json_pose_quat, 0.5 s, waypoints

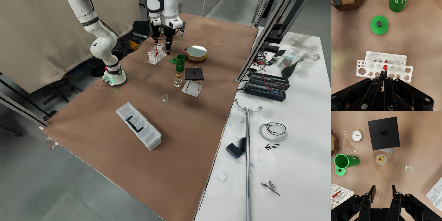R 448 -364 340, -1 0 -100, 32 -95 0, 44. L 144 -48 184, 1 0 -100, 2 -100 0, 5. Camera 852 -1125 857, -29 49 -82, 88 48 -2
{"right": {"position": [0.448, -0.364, 0.340], "rotation": [0.001, -0.986, -0.164, 0.004], "gripper": 0.044}, "left": {"position": [0.144, -0.048, 0.184], "rotation": [0.001, -1.000, -0.008, -0.005], "gripper": 0.005}}

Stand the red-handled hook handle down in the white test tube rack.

{"left": {"position": [0.144, -0.049, 0.182], "rotation": [0.003, -1.000, -0.008, 0.001], "gripper": 0.030}}
